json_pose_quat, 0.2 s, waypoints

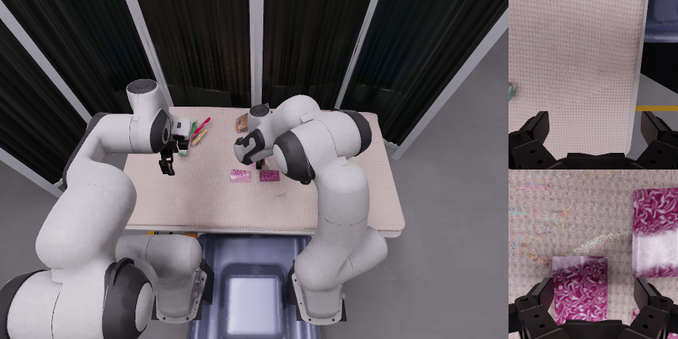R 489 -34 26, 0 0 -100, -100 1 0, 75. L 319 256 288, -5 2 -100, -100 -3 5, 85. Camera -168 -29 1101, 49 1 -87, 1 -100 -1
{"right": {"position": [0.489, -0.034, 0.026], "rotation": [0.002, 0.703, -0.711, 0.001], "gripper": 0.075}, "left": {"position": [0.319, 0.256, 0.288], "rotation": [0.008, 0.716, -0.698, -0.025], "gripper": 0.085}}

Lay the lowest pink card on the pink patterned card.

{"right": {"position": [0.449, -0.062, 0.037], "rotation": [0.001, 0.713, -0.701, 0.000]}}
